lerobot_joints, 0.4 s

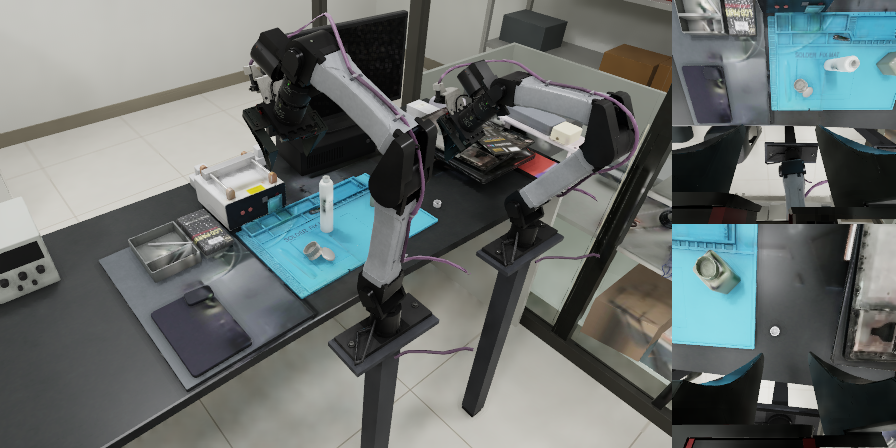R joints 1 57 51 -47 -4 -6, 246 -219 170, 60 7 -80, 13 -99 1, 55. L joints 11 84 110 -87 5 9, 272 274 322, 48 1 -88, 2 -100 0, 87. Camera -489 728 846, 62 -47 -62, -60 -80 0
{"right_j1.pos": 0.6, "right_j2.pos": 57.2, "right_j3.pos": 51.2, "right_j4.pos": -47.0, "right_j5.pos": -4.2, "right_j6.pos": -5.9, "right_grip.pos": 64, "left_j1.pos": 11.2, "left_j2.pos": 84.5, "left_j3.pos": 110.1, "left_j4.pos": -87.0, "left_j5.pos": 4.7, "left_j6.pos": 8.7, "left_grip.pos": 100}

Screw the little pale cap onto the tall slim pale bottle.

{"right_j1.pos": 7.8, "right_j2.pos": 54.4, "right_j3.pos": 26.8, "right_j4.pos": -22.3, "right_j5.pos": -0.7, "right_j6.pos": -0.2, "right_grip.pos": 52, "left_j1.pos": 11.2, "left_j2.pos": 84.5, "left_j3.pos": 110.1, "left_j4.pos": -87.0, "left_j5.pos": 4.7, "left_j6.pos": 8.7, "left_grip.pos": 100}
